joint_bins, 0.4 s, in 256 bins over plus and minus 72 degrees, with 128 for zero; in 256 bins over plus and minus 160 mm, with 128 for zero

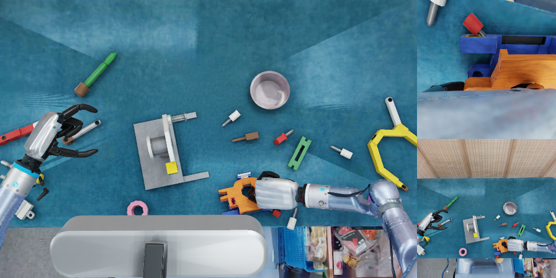R joints 26 -88 37 -55 -13 -66 -167, 289 -186 45, 11 4 -99, -23 97 1, 58, tips -20 86 127, -34 129 146, -35 76 91, -47 74 74, -61 70 60. L joints -29 -63 -6 -91 93 68 -53, 395 223 270, 4 -98 -17, 96 0 27, 78, tips 14 79 137, 30 142 150, 31 83 91, 43 84 73, 56 79 58. Camera 235 -33 1152, 16 0 -99, 1 -100 0

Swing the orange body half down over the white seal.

126 127 128 128 127 129 124 26 128 128 128 128 128 128 128 128 128 128 128 128 128 128 128 128 128 128 128 128 128 128 209 128 128 128 128 128 128 128 128 128 128 128 128 128 128 128
